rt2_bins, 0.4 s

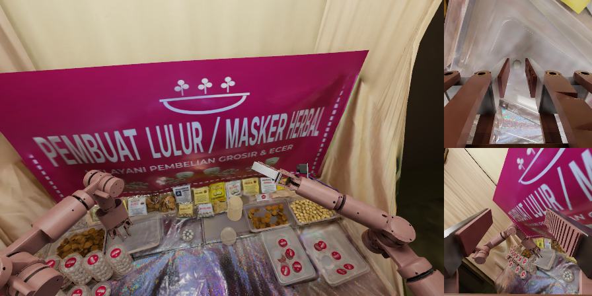R 450 -87 454, 46 88 13, 71 -28 -65, 68. L 487 390 27, 0 0 -100, 74 -67 0, 22. Base. Camera 57 1 833, 77 0 -63, 1 -100 0

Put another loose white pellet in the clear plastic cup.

0 128 128 128 128 128 128 40 129 127 128 129 128 128 226 128 128 128
